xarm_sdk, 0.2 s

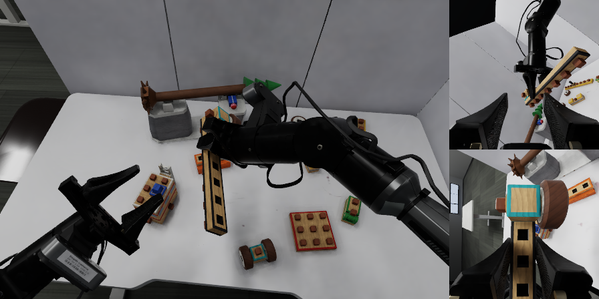R 298 45 295, 32 72 -61, 8 -66 -74, 31. L 187 129 330, 64 -73 24, -32 -54 -78, 51. Camera 13 -10 697, 57 6 -82, 11 -99 0
right.set_servo_cartesian([298.3, 45.0, 295.1, -129.4, -15.5, -11.4])
right.set_gripper_position(265)
left.set_servo_cartesian([187.4, 128.8, 329.8, -73.1, -35.4, -148.7])
left.set_gripper_position(436)

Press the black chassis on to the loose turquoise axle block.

right.set_servo_cartesian([276.8, 69.3, 306.8, -127.5, -2.5, -12.4])
right.set_gripper_position(2)
left.set_servo_cartesian([186.4, 129.4, 328.9, -72.6, -36.2, -149.2])
left.set_gripper_position(428)
